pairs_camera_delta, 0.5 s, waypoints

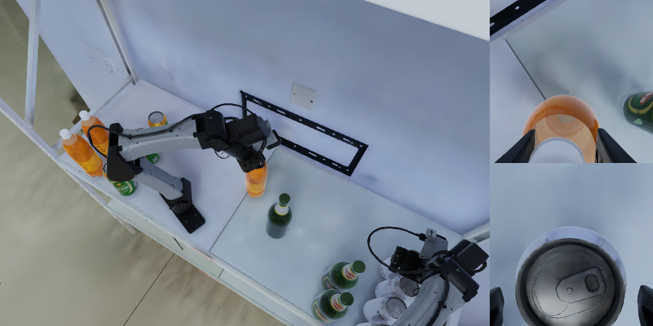R 454 281 848, 13 16 98, 91 37 -18, 91. L 40 -11 928, 46 25 85, 44 77 -46, 39. Camera 1029, 0 -49 -87

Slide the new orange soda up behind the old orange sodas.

R: position x=-71 y=-64 z=-73 rotation rx=+2.1 ry=-2.0 rz=-6.4 grip=+1 | L: position x=-60 y=-113 z=+26 rotation rx=+6.5 ry=-0.1 rz=-15.6 grip=-39
